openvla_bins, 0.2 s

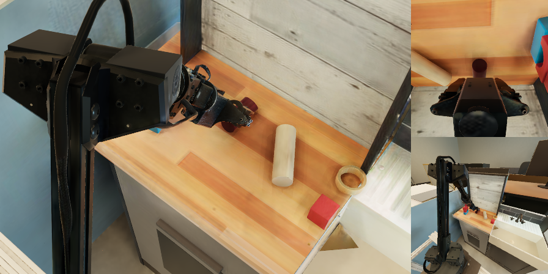R 36 -43 752, 40 10 91, -74 -56 38, 47. Camera 657, 0 -55 -83

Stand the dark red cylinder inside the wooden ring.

129 131 136 128 128 128 218
